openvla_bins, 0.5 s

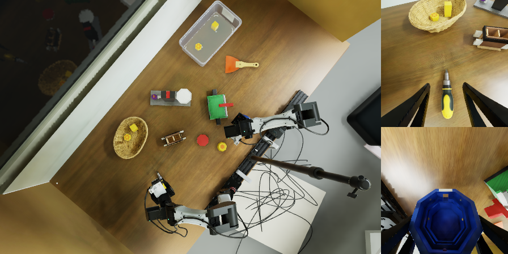R 278 -20 1355, 14 -15 98, -79 -61 2, 74. L -158 281 1305, -35 -56 76, 86 -50 3, 54. Camera 1424, 0 -6 -100

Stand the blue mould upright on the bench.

129 127 122 72 86 130 93 128 128 128 128 128 128 150
